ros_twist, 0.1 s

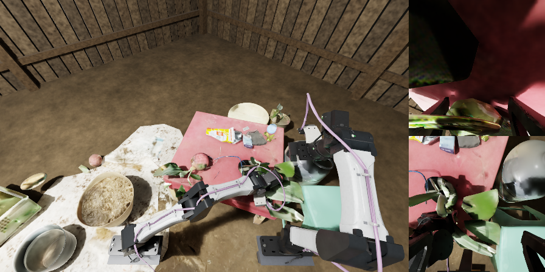R 272 -352 658, 44 -1 -90, 1 -100 1, 90. L 275 -248 370, 45 -24 -86, -3 96 -29, 56. Camera -99 15 1220, 63 1 -77, 1 -100 -1

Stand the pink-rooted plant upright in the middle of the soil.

right_twist: {linear: {x: 0.000, y: 0.000, z: 0.000}, angular: {x: 0.00, y: 0.00, z: 0.00}}
right_gripper: {position: 0.090}
left_twist: {linear: {x: 0.000, y: 0.000, z: 0.000}, angular: {x: 0.00, y: 0.00, z: 0.00}}
left_gripper: {position: 0.056}
